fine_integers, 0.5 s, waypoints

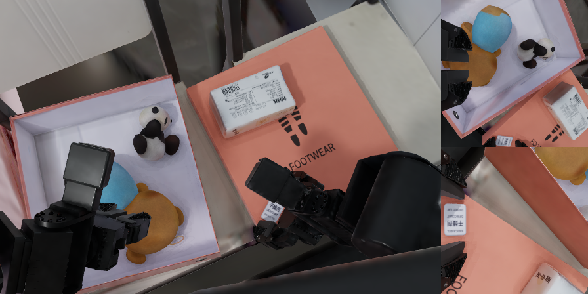R 231 -103 57, 31 22 -92, 59 -81 0, 58. L 298 117 188, 20 -30 -93, -64 -76 10, 11. Camera 162 24 992, 21 -10 -97, -41 -91 0
23086,-10318,5667,-28236,-9175,-5603,5811,29753,11734,18773,27269,-9697,4269,1063

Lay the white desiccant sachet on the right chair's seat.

22835,-10406,4747,-28240,-9182,-5553,5806,29706,11738,18741,27260,-9699,4270,972
